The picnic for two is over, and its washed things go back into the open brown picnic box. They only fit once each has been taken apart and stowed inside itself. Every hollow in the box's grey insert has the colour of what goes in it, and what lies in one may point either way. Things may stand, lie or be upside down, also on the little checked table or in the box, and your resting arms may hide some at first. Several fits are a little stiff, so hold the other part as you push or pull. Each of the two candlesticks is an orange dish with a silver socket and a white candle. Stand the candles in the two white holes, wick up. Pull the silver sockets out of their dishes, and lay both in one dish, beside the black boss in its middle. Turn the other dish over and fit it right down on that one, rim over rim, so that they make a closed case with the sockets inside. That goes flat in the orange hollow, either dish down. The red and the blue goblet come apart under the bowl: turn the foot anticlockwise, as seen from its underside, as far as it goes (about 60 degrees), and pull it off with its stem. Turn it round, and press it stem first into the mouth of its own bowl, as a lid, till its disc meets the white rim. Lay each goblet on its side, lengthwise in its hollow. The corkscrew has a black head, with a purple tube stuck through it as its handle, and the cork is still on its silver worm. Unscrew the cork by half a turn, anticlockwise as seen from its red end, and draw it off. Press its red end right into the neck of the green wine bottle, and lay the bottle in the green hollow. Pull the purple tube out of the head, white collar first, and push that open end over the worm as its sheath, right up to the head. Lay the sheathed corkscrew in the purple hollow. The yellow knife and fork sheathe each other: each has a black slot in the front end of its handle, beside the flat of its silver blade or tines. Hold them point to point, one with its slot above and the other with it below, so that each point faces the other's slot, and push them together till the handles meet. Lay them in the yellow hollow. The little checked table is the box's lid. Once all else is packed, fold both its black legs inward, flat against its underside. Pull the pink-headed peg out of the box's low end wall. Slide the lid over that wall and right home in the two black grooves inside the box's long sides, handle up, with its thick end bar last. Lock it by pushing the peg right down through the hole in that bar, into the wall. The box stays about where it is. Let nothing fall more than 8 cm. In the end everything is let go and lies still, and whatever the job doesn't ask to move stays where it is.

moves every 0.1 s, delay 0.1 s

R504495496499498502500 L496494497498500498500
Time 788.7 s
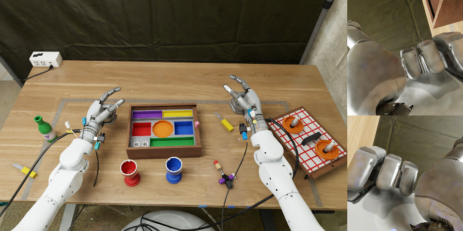C553 R551664412412485546465456418095e586654268 L456673405592485535474542587095e412652268

R509489491498496504500 L492488495497500497500
R520478482496493507500 L483474489494500494500
R527471475494490509500 L477465485492500492500
R533465471494489510500 L473456481491500491500
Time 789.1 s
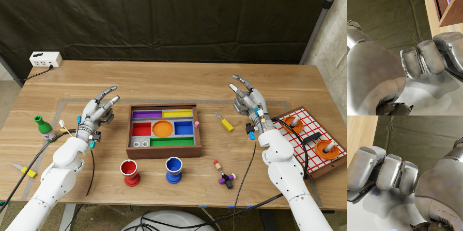C553 R555658408410479539476449417095e592651264 L452666402591481537477551583095e407650263

R535463469493488511500 L471455479490500491500
R534463468493487512500 L471453478489501491500
R535463468493488511500 L471453479489500491500
R535464469493488511500 L470453479490500491500
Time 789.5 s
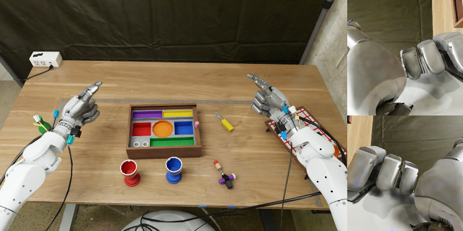C553 R567643396410466525501439421095e605643257 L441649395587472540487566574095e394642252

R535464469493488511500 L471454479490500491500
R535464470492488511500 L469454480490500491500
R535464470492488511500 L469453481490500491500
R534465472493489511500 L468453481490499491500
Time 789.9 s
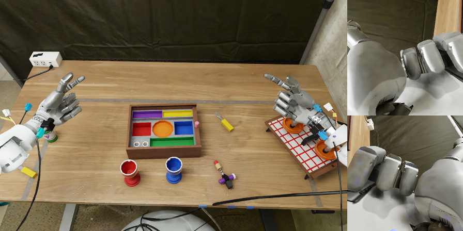C553 R580628383413452513527433431095e615632253 L430631387582465544499578563095e385632245

R533467474493489510500 L468452481490499491500
R523478483495493506500 L474462485492500494500
R514488493498497503500 L479473491495499497500
R506495495 L484483494496499497500
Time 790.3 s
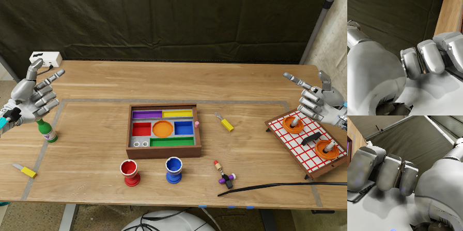C553 R590618375418443507543432440095e620624253 L422615381578461549509584553095e380625241

R504497497499499502500 L489487495497499497500
R503495497 L491489496497499498500
R503497498499499501500 L493493497
R502498499 L494494498498500500500
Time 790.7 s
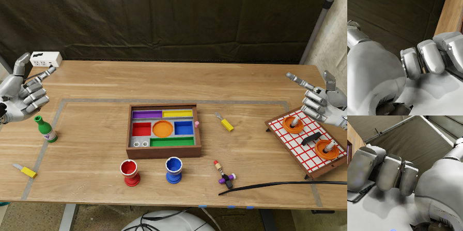C553 R591616373420440506546433442095e620622253 L417609379576460551513586548095e379621240

L495495498498500499500
L495494498498500499500
L494495498
L494495498498500499500
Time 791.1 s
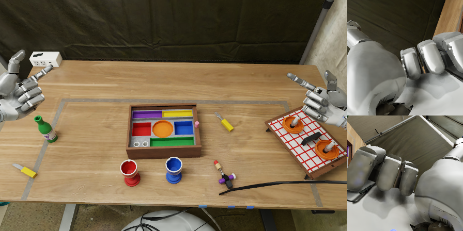C553 R592616373420440506546433442095e621622253 L415606378575460552515587546095e378620240

L496497498
L498499499
hold
hold
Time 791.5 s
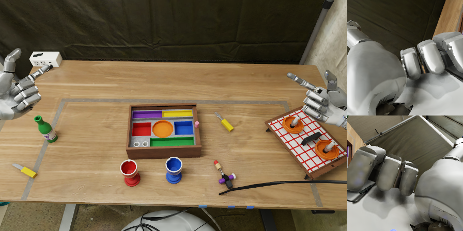C553 R592616373420440506546433442095e621622253 L414605377575460553516588545095e377619240

hold
R501503500501500497500
R503506501502501495500
R507511503503502490492
R510516504504502486492
R512519506506502483490
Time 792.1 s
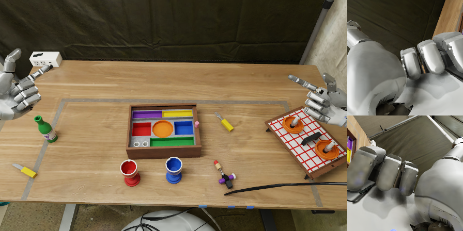C553 R593619373414448505539430440090e621621254 L414605377575460553515588545095e377619240

R512520506506503482494
R512521506506503482491
R512521505506503482494
R512522505505503482491
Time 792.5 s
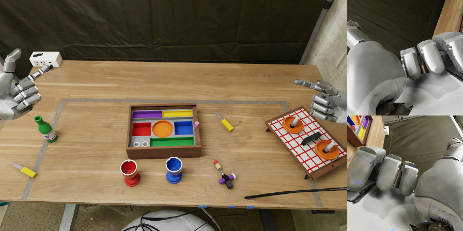C553 R598627376404471505518429432076e622619255 L414605377575460553515588545095e377619240

R512521506506503482494
R512523505505502482491e498504501
R512524505505502483494e498505501
R512518506507503484491
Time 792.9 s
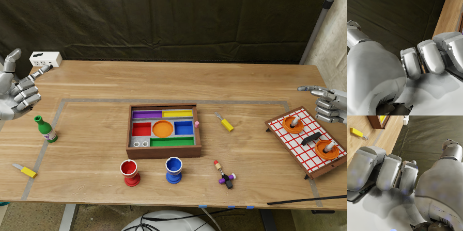C553 R603637378400497506498432427062e622618255 L414605377575460553515588545095e377619240

R512520506507503483494
R511523505506503482491
R512523505505503482494
R511523504505502482491
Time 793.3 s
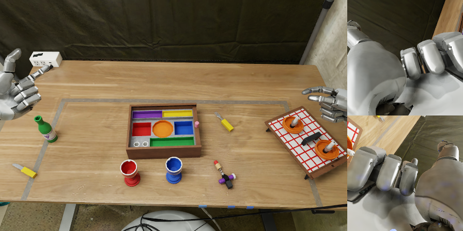C553 R608644380403520512479442421048e622619255 L414605377575460553515588545095e377619240

R510523503505502482494
R511524504505503482492e498507495
R510524503506502482495e497508495
R510520505507502483500
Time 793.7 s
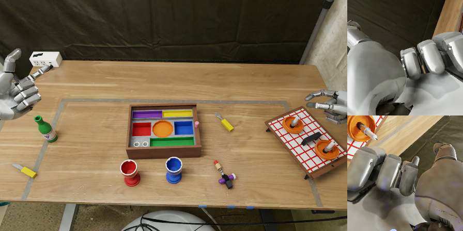C553 R613653382412544517462456418035e622619253 L414605377575460553515588545095e377619240

R510522504506502483500
R510524503505502483500
R509524503505502483500
R508523503505502483500
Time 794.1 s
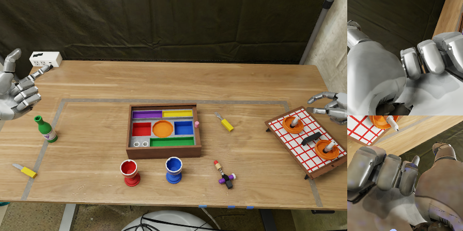C553 R618662385426562525450475417033e621620252 L414605377575460553515588545095e377619240

R506520502504502485500
R504515501503501489500
R503513501503500491500e497507497
R503511501503500492500e497508498
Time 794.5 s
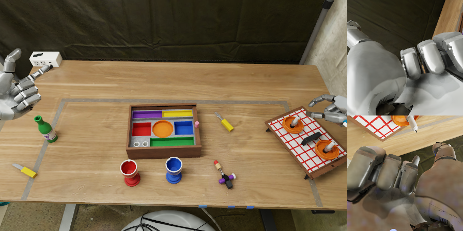C553 R622668386440574531445490417033e621621250 L414605377575460553515588545095e377619240

R503508502503501495500
R502506502502501495500
R501506501502501495500
R501507501502501495500
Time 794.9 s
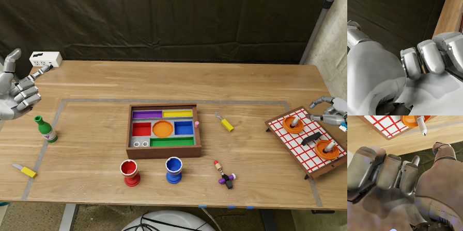C553 R623671387447578534443498418033e620622250 L414605377575460553515588545095e377619240

R502509500501500495500
R501508499500500497500
R500503500
hold
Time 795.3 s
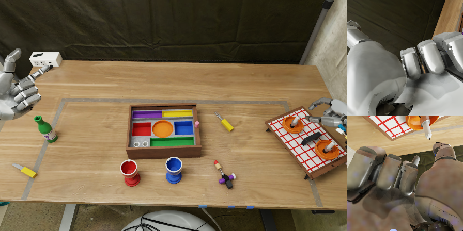C553 R624674387452580535443501418033e620623250 L414605377575460553515588545095e377619240

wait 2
R493509502501500500500
R489516504
R490515503501500500500
R493512504
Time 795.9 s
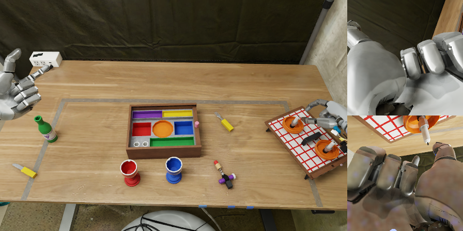C553 R622677388452580536443503418033e619625251 L414605377575460553515588545095e377619240

R494511504
R493512503
R496506502
R497504502
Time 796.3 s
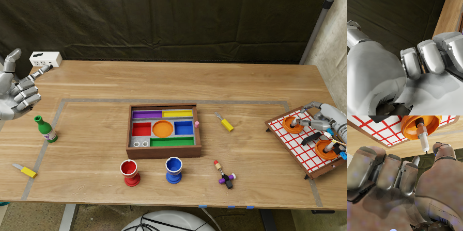C553 R620682389452580537442503418033e618627252 L414605377575460553515588545095e377619240

R497505502
R496507502
R496506502
R496505503
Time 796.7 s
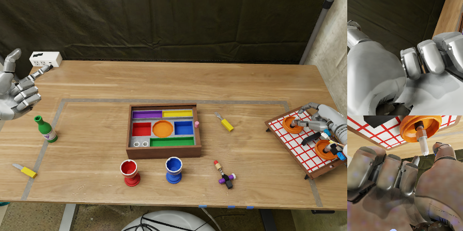C553 R619684390453580537442503418033e617628253 L414605377575460553515588545095e377619240

R496505503
R497503501
hold
R499500500501500500468
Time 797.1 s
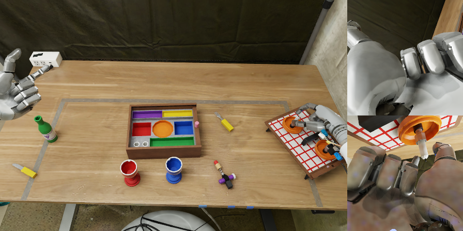C553 R618685391452580537442503418033e617629254 L414605377575460553515588545095e377619240

R499500500501500500468
R499501499500499501494
R500501499500499501494
R501501500500500500494
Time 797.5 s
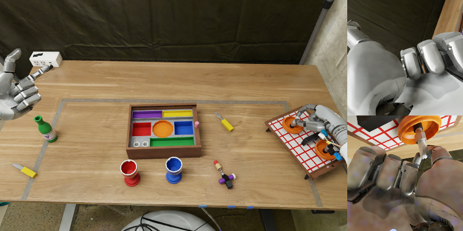C553 R618685391452579537443504418009e616630254 L414605377575460553515588545095e377619240

hold
hold
hold
hold
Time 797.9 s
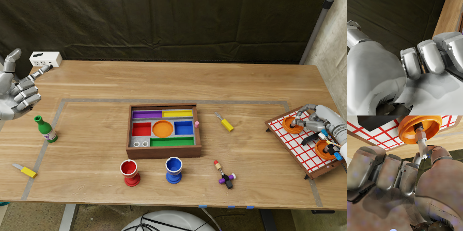C553 R618685391452579537443504418009e617629254 L414605377575460553515588545095e377619240

R500496500
R500492500
R500483500
R500475500
R496476500
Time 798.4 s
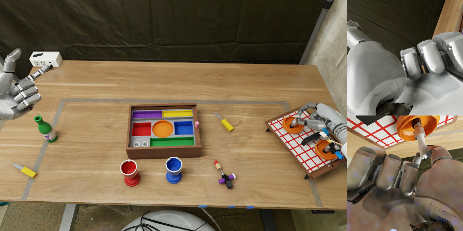C553 R617682391452579537443503418009e617628253 L414605377575460553515588545095e377619240

R493482499500498500494
R480490497499495500494
R470493497500493500494
R462495497500492500494
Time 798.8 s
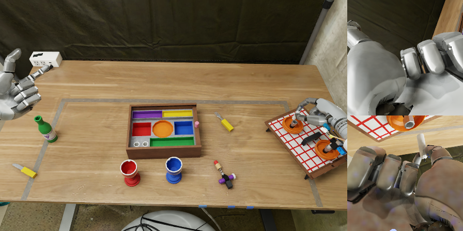C553 R612676390450579535446503416009e619625251 L414605377575460553515588545095e377619240

R462498496499491500494
R463499496499491499494
R464498497500492499494
R462496498500492500494
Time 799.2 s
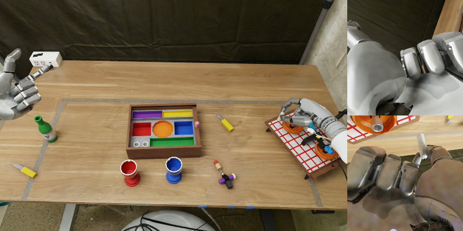C553 R598676388447580528456502410009e619625251 L414605377575460553515588545095e377619240

R462497497500492500494
R462498498500492500494
R462498498500491500494
R462498498500491500494
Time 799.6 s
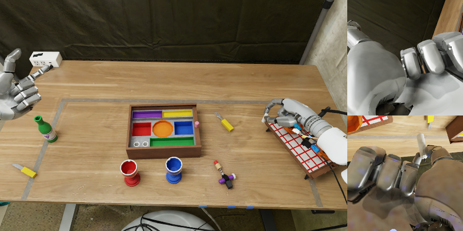C553 R583676387444580522466501406009e619626252 L414605377575460553515588545095e377619240

R462497498500492500494
R461498498500492500494
R462499498500492500494
R462499498500492501494
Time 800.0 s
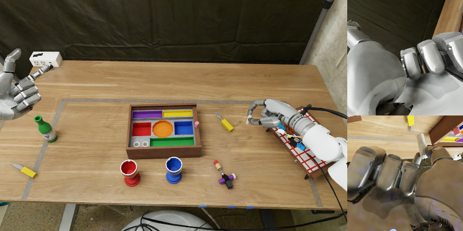C553 R569677385442580514476500403009e617628255 L414605377575460553515588545095e377619240

R461498498501492501494
R461498498501492501494
R461498498500491500494
R461499499500491500494
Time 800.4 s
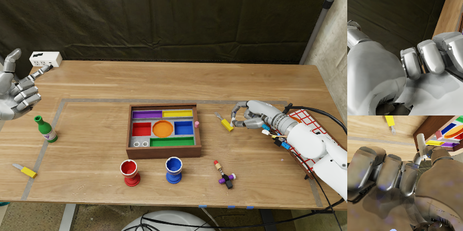C553 R556678384440580509486500401009e615631259 L414605377575460553515588545095e377619240

R461498499501492501494
R461499499501492501494
R461500498500492500494
R462499499500492500494
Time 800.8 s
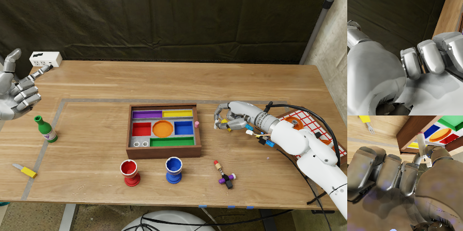C553 R539679382440580500498499400009e611635264 L414605377575460553515588545095e377619240

R462499499500492501494
R462500499500492501494
R462501499500492501494
R462501499501492500494
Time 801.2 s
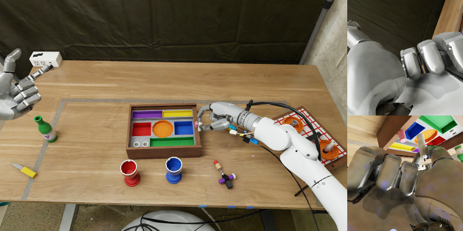C553 R524681380440579493509498400009e606639270 L414605377575460553515588545095e377619240

R462502499501492500494
R462502499500492501494
R462502499500492501494
R462502499500492500494
